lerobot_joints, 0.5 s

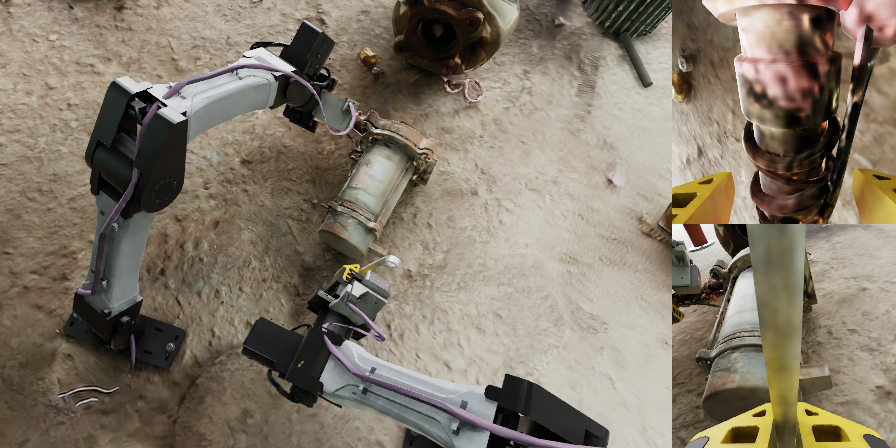R joints 83 100 58 -48 76 103, 195 -46 140, 96 -12 -24, -18 -96 -21, 8. L joints -19 128 104 -31 -1 83, 539 131 88, 56 -18 -81, -80 14 -58, 59. Camera 0 -13 747, 40 4 -91, 30 -95 9
{"right_j1.pos": 82.6, "right_j2.pos": 99.7, "right_j3.pos": 57.6, "right_j4.pos": -48.2, "right_j5.pos": 76.2, "right_j6.pos": 103.1, "right_grip.pos": 8, "left_j1.pos": -18.6, "left_j2.pos": 127.5, "left_j3.pos": 103.8, "left_j4.pos": -30.7, "left_j5.pos": -0.7, "left_j6.pos": 82.7, "left_grip.pos": 62}

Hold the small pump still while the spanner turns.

{"right_j1.pos": 82.6, "right_j2.pos": 99.7, "right_j3.pos": 57.6, "right_j4.pos": -48.2, "right_j5.pos": 76.2, "right_j6.pos": 103.1, "right_grip.pos": 0, "left_j1.pos": -18.6, "left_j2.pos": 127.5, "left_j3.pos": 103.7, "left_j4.pos": -30.6, "left_j5.pos": -0.9, "left_j6.pos": 82.8, "left_grip.pos": 0}
